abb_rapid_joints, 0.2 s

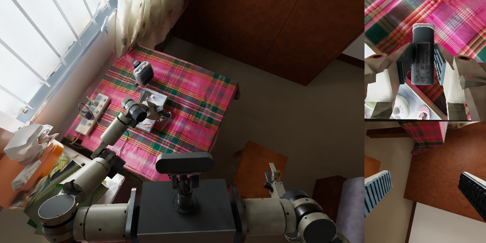R joints 66 -47 48 118 -99 -58 -153, 212 -448 96, 92 0 -39, 39 1 92, 76. L joints -163 -107 128 -66 -31 83 27, 530 87 74, 15 -48 -86, -96 -29 0, 25. Camera 44 17 1248, 36 -2 -93, -4 -100 1
T_ROB_R: MoveAbsJ [65.6,-46.6,47.6,117.6,-99.5,-58.3,-152.8], vmax, fine, tool0;
T_ROB_R: g_MoveTo 75.6;
T_ROB_L: MoveAbsJ [-163.2,-107.0,128.5,-65.7,-30.7,82.9,26.7], vmax, fine, tool0;
T_ROB_L: g_MoveTo 25.3;

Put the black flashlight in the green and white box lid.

T_ROB_L: MoveAbsJ [-161.8,-104.9,127.4,-66.4,-29.3,77.7,26.3], vmax, fine, tool0;
T_ROB_L: g_MoveTo 0.6;
